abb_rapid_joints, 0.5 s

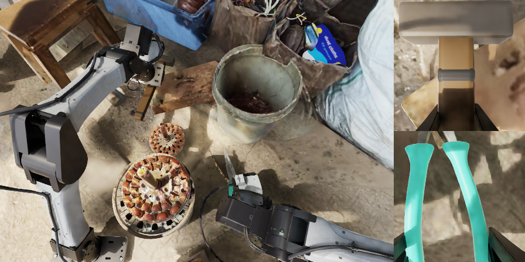R joints 70 71 42 -48 15 56, 119 -111 79, 31 10 -95, 21 -98 -3, 64. L joints -16 124 106 -40 -1 -2, 527 167 124, 51 -12 -85, -23 -97 0, 26. Camera 52 0 723, 42 3 -91, 4 -100 -2
T_ROB_R: MoveAbsJ [69.7,71.3,41.6,-48.1,14.9,56.4], vmax, fine, tool0;
T_ROB_R: g_MoveTo 63.9;
T_ROB_L: MoveAbsJ [-15.6,124.0,106.0,-40.5,-1.3,-2.2], vmax, fine, tool0;
T_ROB_L: g_MoveTo 26.3;

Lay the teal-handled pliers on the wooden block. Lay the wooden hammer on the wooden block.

T_ROB_R: g_MoveTo 23.9;
T_ROB_L: MoveAbsJ [-15.6,128.5,105.2,-38.8,3.4,2.6], vmax, fine, tool0;
T_ROB_L: g_MoveTo 0.0;
